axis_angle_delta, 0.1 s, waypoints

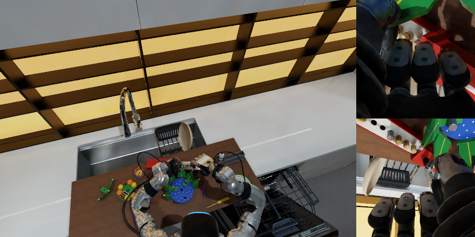R 296 -17 217, -11 31 -94, -79 -61 -11, 23, tips 13 -89 143, 10 -122 142, 12 -90 92, 28 -90 92, 44 -95 87. L 340 53 123, -35 -69 -64, 90 -5 -44, 3, tips -4 104 130, -7 119 129, 0 97 84, 14 99 85, 28 102 82. Camera -56 61 1038, 63 1 -78, 1 -100 -1

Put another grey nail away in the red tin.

right position: -2.1 0.9 -0.2; rotation: -0.50 -0.27 0.82 10.9; gripper: 2.9
left position: 0.0 -0.1 0.0; rotation: -0.72 0.13 -0.68 0.5; gripper: 0.1; thumb: 0.0 -0.1 0.0; index: 0.0 0.1 0.0
